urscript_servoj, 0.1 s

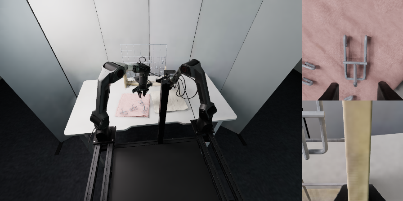R joints 34 124 -57 56 -47 -27, 474 -148 88, 91 -11 -41, -11 -99 1, 11. L joints -44 115 -82 5 66 -76, 280 65 91, -1 11 -99, 51 -86 -10, 30. Camera -487 81 780, 71 -8 -70, -11 -99 0
servoj([0.5973, 2.1603, -0.9994, 0.9712, -0.8181, -0.4678]) # right
rq_move(226) # right
servoj([-0.7603, 2.0144, -1.4281, 0.0873, 1.1540, -1.3346]) # left
rq_move(178) # left

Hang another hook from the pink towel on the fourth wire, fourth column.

servoj([0.6018, 2.1581, -0.9991, 0.9727, -0.8187, -0.4659]) # right
rq_move(255) # right
servoj([-0.7670, 2.0358, -1.3519, 0.0919, 1.0558, -1.3337]) # left
rq_move(179) # left
